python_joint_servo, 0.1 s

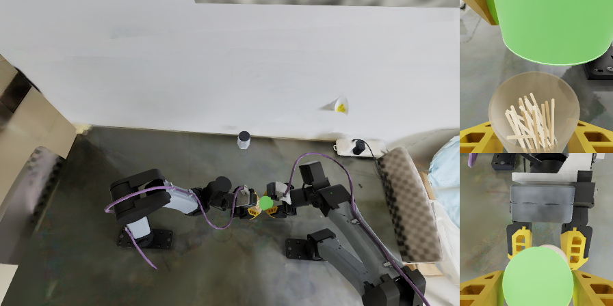R joints 21 51 36 -50 -51 -58, 122 -123 164, -4 82 -57, 100 4 -2, 44. L joints -62 101 32 46 27 10, 130 -93 87, -2 -93 -36, -100 1 2, 42. Camera -112 -8 930, 48 3 -88, 7 -100 0
right.servo_j([0.375, 0.897, 0.628, -0.867, -0.895, -1.011])
right.gripper.move(0.044)
left.servo_j([-1.083, 1.770, 0.553, 0.805, 0.471, 0.175])
left.gripper.move(0.042)

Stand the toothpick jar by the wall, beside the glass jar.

right.servo_j([0.434, 0.892, 0.584, -0.708, -0.850, -0.878])
right.gripper.move(0.034)
left.gripper.move(0.038)
